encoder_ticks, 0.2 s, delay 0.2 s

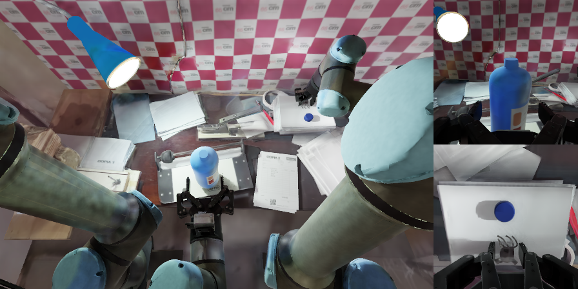R joints 75 -71 115 -147 -88 -16, 594 -317 67, 22 -2 -98, -3 100 -3, 41. L joints -32 -101 143 -66 -40 19, 242 51 171, 96 9 -26, 10 -100 0, 88. Camera 71 -4 748, 43 4 -90, 4 -100 -3
2900,1242,3351,378,1041,1866,41,1686,893,3677,1300,1590,2268,88

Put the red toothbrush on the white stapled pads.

2900,1229,3348,394,1041,1866,50,1686,893,3677,1300,1590,2268,88
